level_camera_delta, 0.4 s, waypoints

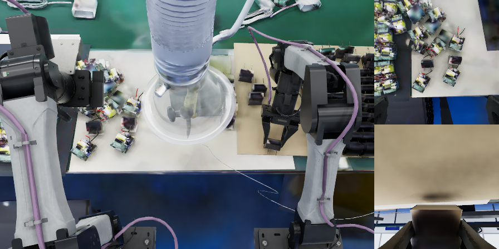R 235 874 348, -14 74 -66, 98 0 -21, 40. L -227 615 355, 0 89 45, 100 0 -1, 90. Camera 909, 0 91 41, 100 0 0

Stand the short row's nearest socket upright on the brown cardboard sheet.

R500506503503499500490 L500500500
